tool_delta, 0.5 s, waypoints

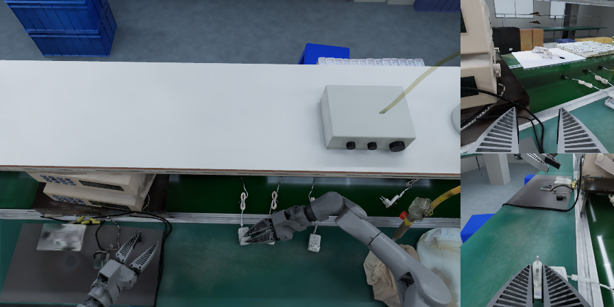R 62 1208 277, -81 56 -20, -22 2 97, 13. L -285 1127 250, 43 38 82, 89 -1 -46, 61. Camera 1278, 0 89 46, 100 0 0

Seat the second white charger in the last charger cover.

R500502502500499499487 L500500500500500500502
